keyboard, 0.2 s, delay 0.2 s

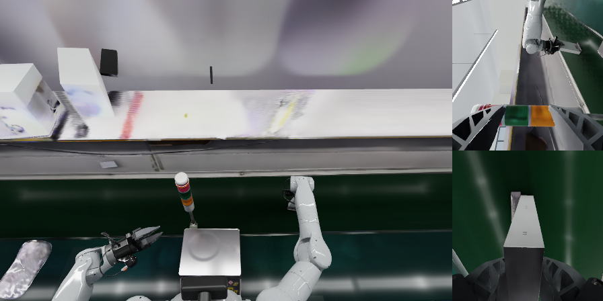R 439 1102 613, 27 94 18, 17 -24 96, 22. L -266 847 335, 87 0 50, 0 100 0, 48. Camera 1235, 0 74 67, 100 -1 0

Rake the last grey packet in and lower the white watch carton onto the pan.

R> a2 f1 s6 q1 x22
